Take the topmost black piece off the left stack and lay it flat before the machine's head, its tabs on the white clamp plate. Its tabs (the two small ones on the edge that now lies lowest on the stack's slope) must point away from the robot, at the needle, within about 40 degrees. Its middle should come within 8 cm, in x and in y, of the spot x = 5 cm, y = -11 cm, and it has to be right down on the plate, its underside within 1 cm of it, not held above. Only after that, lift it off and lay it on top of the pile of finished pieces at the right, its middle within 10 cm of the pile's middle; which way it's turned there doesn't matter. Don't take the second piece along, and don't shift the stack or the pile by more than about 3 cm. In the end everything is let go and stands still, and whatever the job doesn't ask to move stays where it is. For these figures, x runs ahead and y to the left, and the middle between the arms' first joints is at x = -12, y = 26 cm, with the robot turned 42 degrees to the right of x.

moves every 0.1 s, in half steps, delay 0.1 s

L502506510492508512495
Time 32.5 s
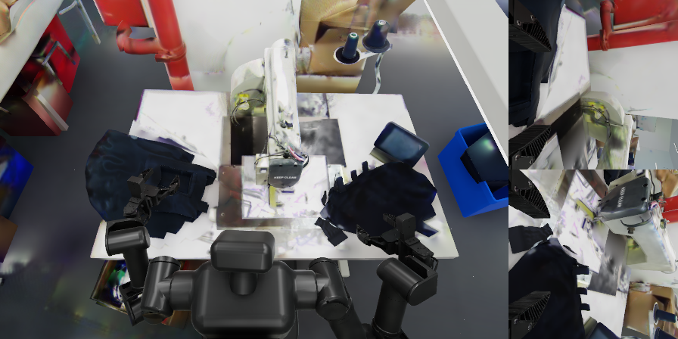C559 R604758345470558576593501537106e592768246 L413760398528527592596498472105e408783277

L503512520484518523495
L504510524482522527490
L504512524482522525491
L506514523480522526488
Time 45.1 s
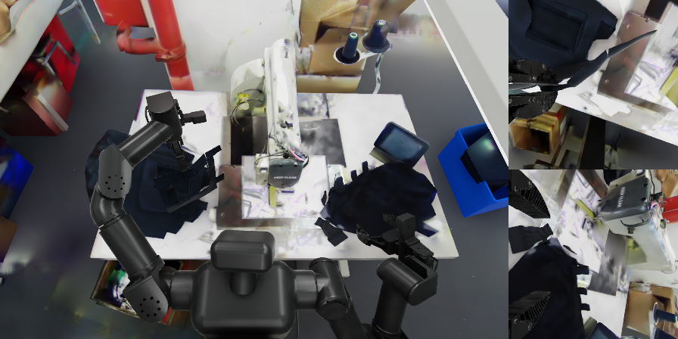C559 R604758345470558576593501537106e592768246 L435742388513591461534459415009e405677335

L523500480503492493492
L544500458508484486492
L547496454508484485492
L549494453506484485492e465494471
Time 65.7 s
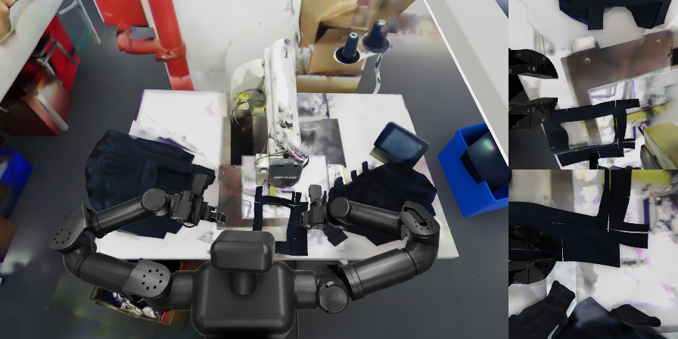C559 R557814358494599514600506496009e620707307 L468780352537591517591467475030e369719309

R506504497
R506504497
R506504497
R506504497
R506504497
R506504497
R506504497
R506504497
R506504497
R506504497
R506504497
R510492496
R513482494
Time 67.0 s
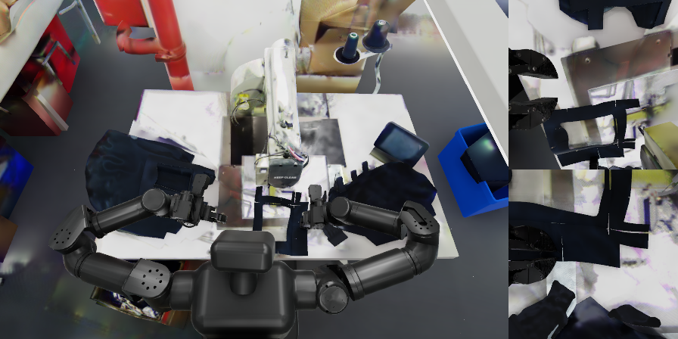C559 R557814358495599514600506496009e620706307 L468780352537591517591467475030e369719309

R509474494
R503472495
R503472495
R506470497502500502492
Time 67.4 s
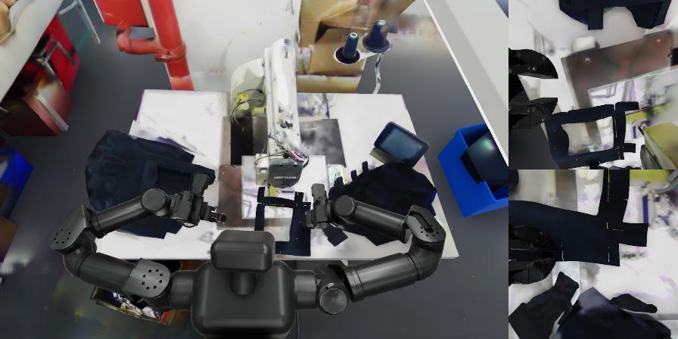C559 R560809357496599513600505496009e622707302 L468780352537591517591467475030e369719309

R508468497504500501492
R506470497
R502474498
R504474497504498499492
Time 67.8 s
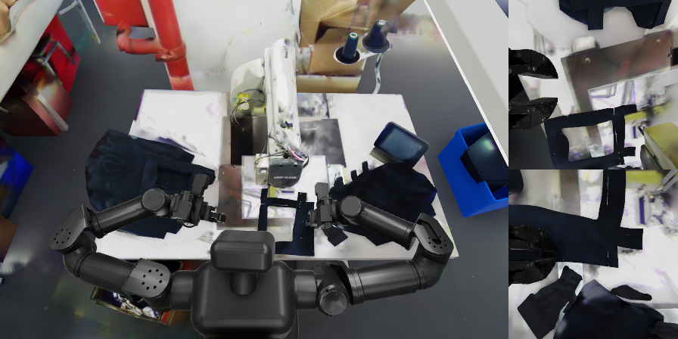C559 R562805356496599514600505495009e623709296 L468780352537591517591467475030e369719309

R508472497
R507472495504498499492
R510470496506498499492
R507470495506498501492
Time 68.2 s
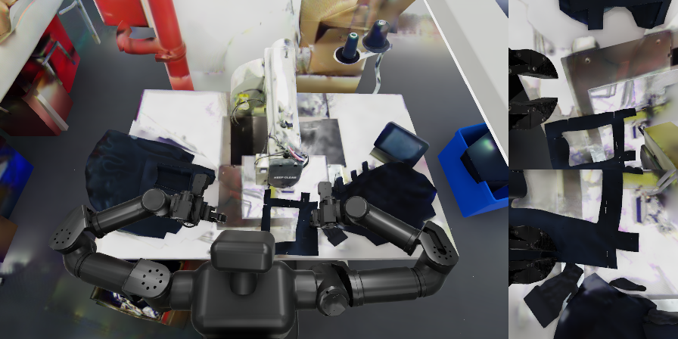C559 R565800355498599516600503496009e625712291 L468780352537591517591467475030e369719309

R504476499
R506476499504498501492
R510474496
R510472496504498499492
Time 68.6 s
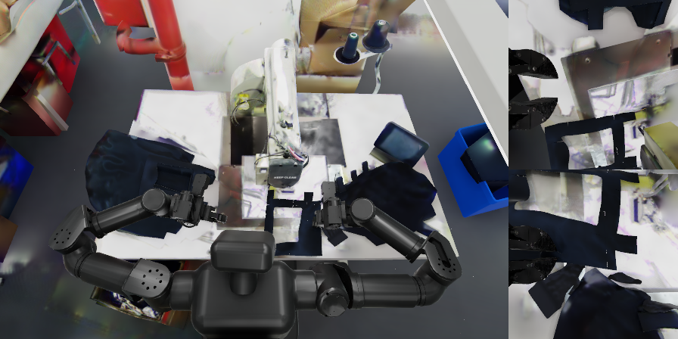C559 R568796354498598519600503497009e626716286 L468780352537591517591467475030e369719309

R510470496506498499492
R508470497506498501492
R506476497
R508476499504498499492
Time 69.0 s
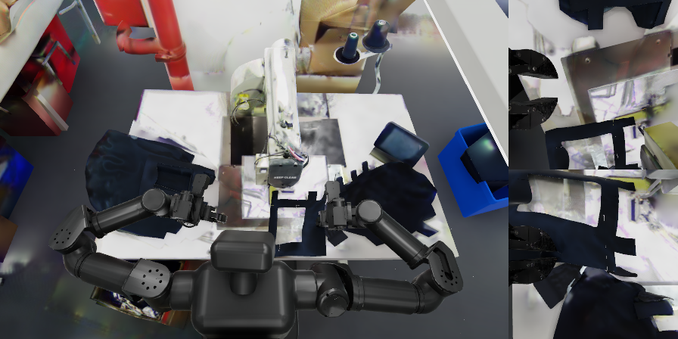C559 R570791352499598521600502498009e626720281 L468780352537591517591467475030e369719309

R510474496506498499492
R510472496506498499492
R510472496
R510470496506498499492
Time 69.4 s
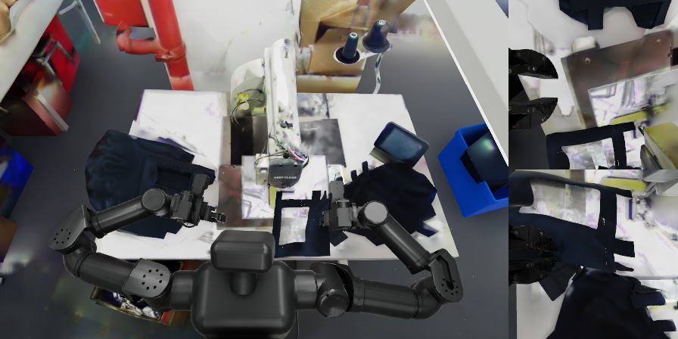C559 R573786351500597523600501499009e626723277 L468780352537591517591467475030e369719309

R508476499
R500488500e501492492
R498494500e502488498
hold
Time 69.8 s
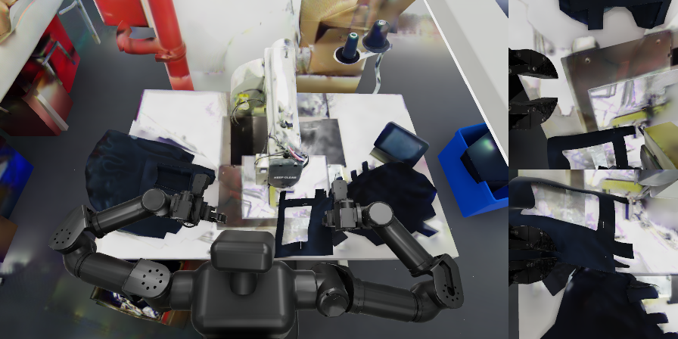C559 R575783351500597526600500499009e625724275 L468780352537591517591467475030e369719309

hold
hold
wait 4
R503498504e500498500
R515488514504500499492e500494500
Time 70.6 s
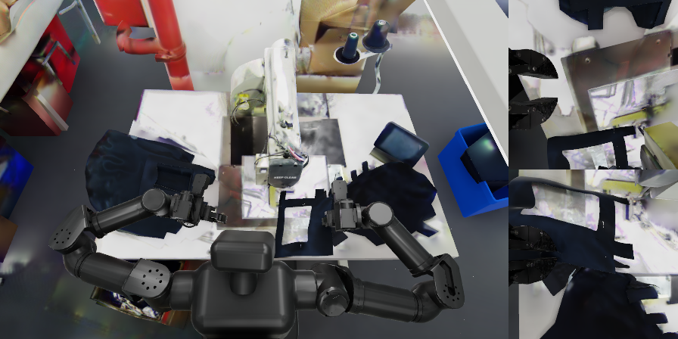C559 R574782351500597526600500499009e626723275 L468780352537591517591467475030e369719309

R531476529508498499492e502488500
R545464541510498498492e502484500
R559454547512500498492e502480502
R565442548514500498492e502478500
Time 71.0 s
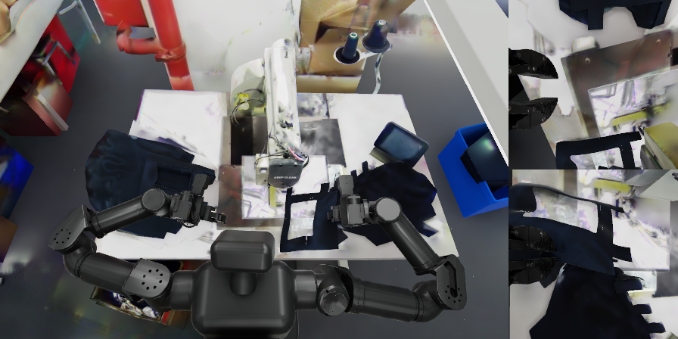C559 R580777357499595531600500501009e626720275 L468780352537591517591467475030e369719309

R569434547516498497492e502476500
R566426544516496497492e500474502
R563422538514498500492e501474504
R558424531514498500492e501476504
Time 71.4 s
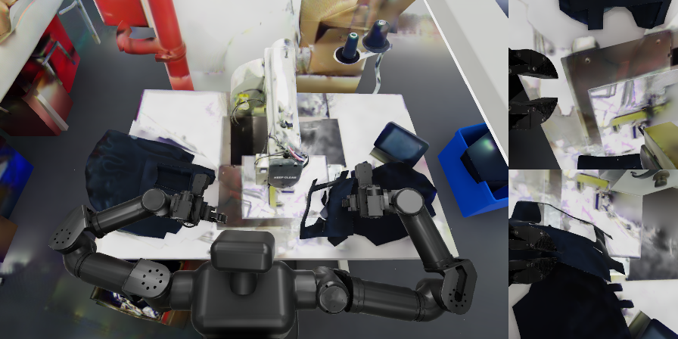C559 R593763365499591541600500504009e626716275 L468780352537591517591467475030e369719309

R552428522512496500492e501480504
R543434515510496500492e501482504
R536444510508496501492e501484504
R525460506506498501492e500488502
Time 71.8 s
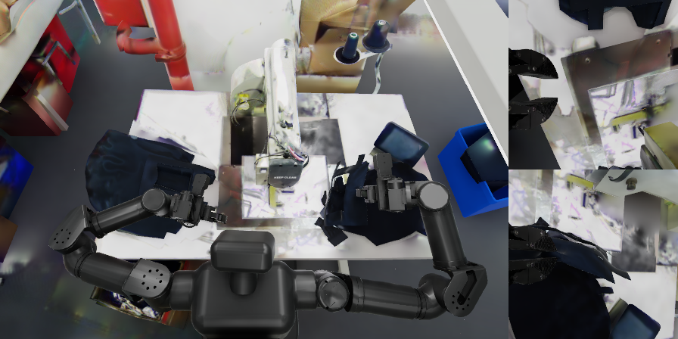C559 R602749369496588548600500507009e626712276 L468780352537591517591467475030e369719309

R517478503e500494500
R508492501e500498502
hold
hold
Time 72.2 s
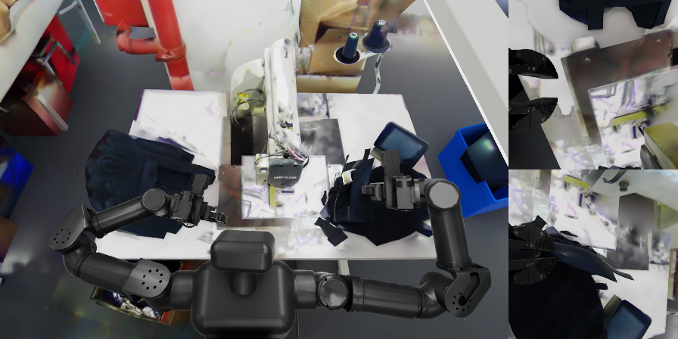C559 R604744370496587550600500508009e626710276 L468780352537591517591467475030e369719309

hold
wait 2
R502502502e500500500
R507506503e500502500
R514510508500502502492e500504500
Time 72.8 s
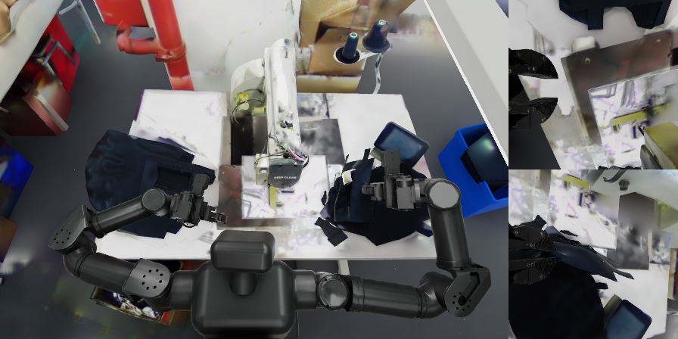C559 R605745370496587550600500508009e626711276 L468780352537591517591467475030e369719309

R520516511500506502492e500506498
R527522514500508502492e500508498
R531526517500510502492e500510498
R538530520503510504492e500512498
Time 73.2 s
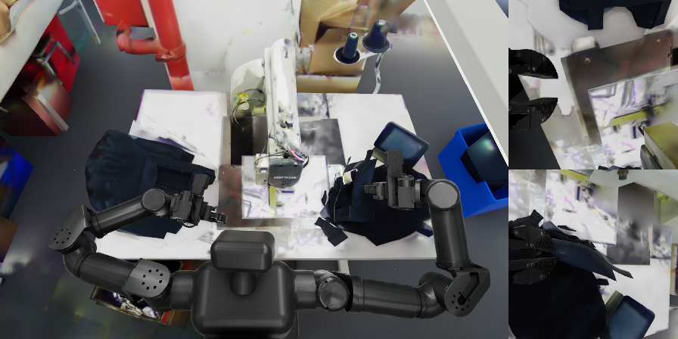C559 R609749372497587550600501504009e626712276 L468780352537591517591467475030e369719309

R542534523503510504492e500514498
R549536524502512502492e500516502
R551540526502512502492e501516504
R555544525503510504492e499518504
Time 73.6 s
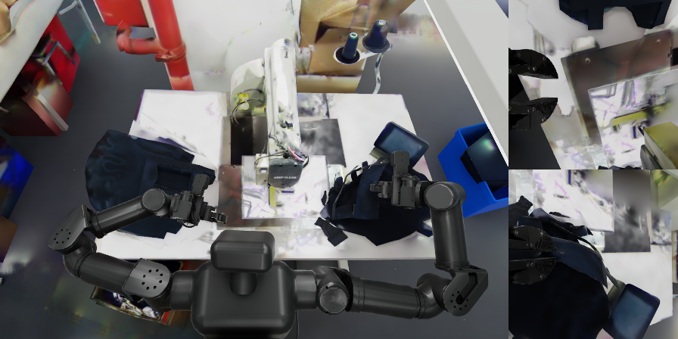C559 R620757378501586551600502495009e626715277 L468780352537591517591467475030e369719309

R557548525502510502492e499520506
R559548524502510502492e499520508
R559550523502506500492e498520511
R561550522502506498492e498520512
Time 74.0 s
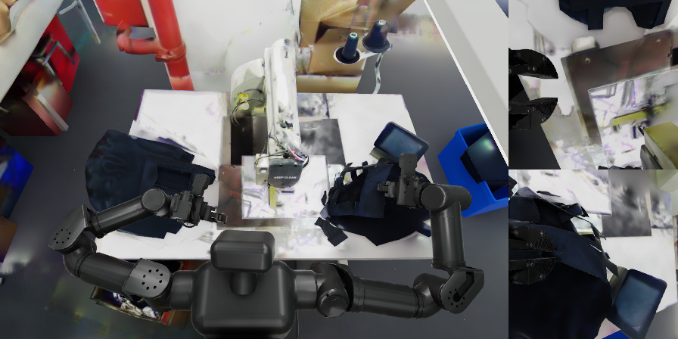C559 R631766382504585552599502490009e626718278 L468780352537591517591467475030e369719309

R554550521e498520514
R554550519500502498492e497520517
R554548517499500496492e497518519
R549544516497496494492e497518519
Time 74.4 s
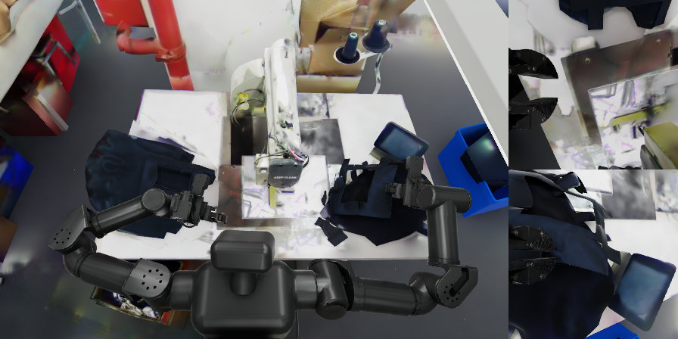C559 R644777386507585552599499488009e626722280 L468780352537591517591467475030e369719309

R545542513497494492492e495516521
R539536514497494492492e495516521
R536536510495492493492e496514523
R534530510495490493492e496512523
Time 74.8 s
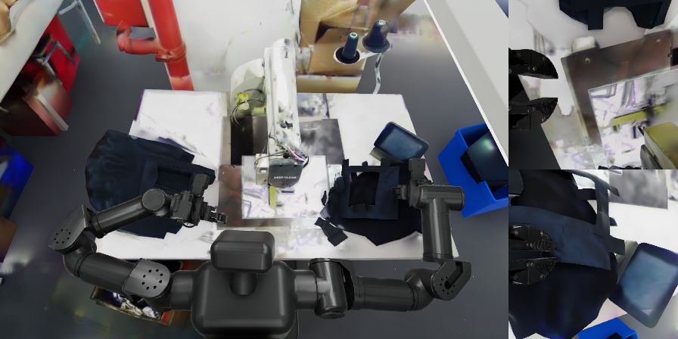C559 R655786389510587549599492493009e625726285 L468780352537591517591467475030e369719309

R532526509492490491492e496510523
R528522507492490491492e496508523
R523516506492488491492e495506521
R523512502490488491492e495504521
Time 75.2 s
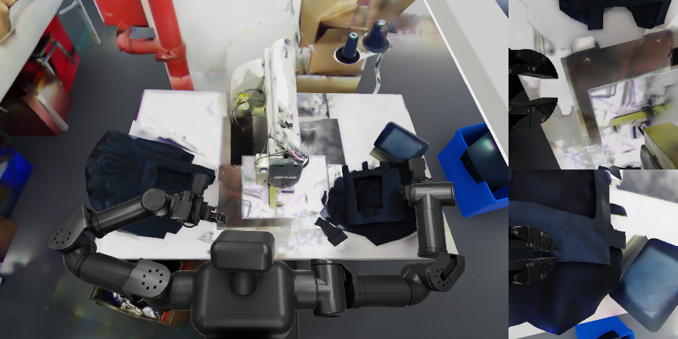C559 R661790389513588545599486500009e624727289 L468780352537591517591467475030e369719309

R519508503490490491492e495504521
R517504503492492491492e495502519
R512504502493492493492e496502515
R512502500493492493492e496500515
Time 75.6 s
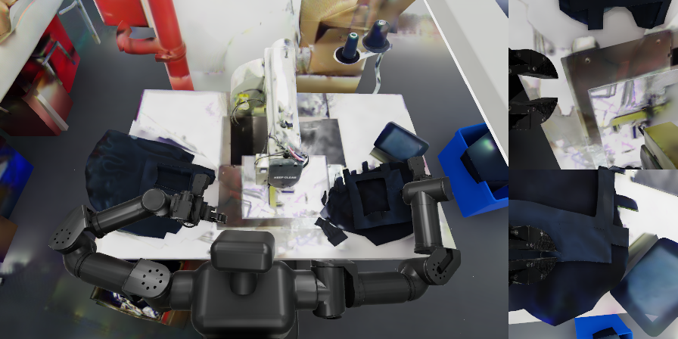C559 R666791389516590540597479509009e623728293 L468780352537591517591467475030e369719309

R509502503493494495492e498500512
R504500501495496497492e498500511
R500500502e499500504
Re500500502
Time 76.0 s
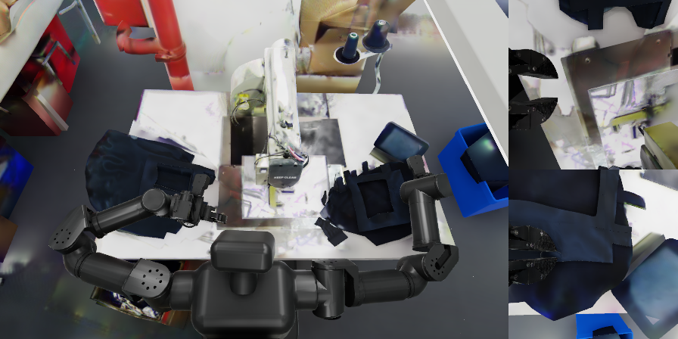C559 R667791389518591537596476512009e623728294 L468780352537591517591467475030e369719309

hold
hold
hold
hold
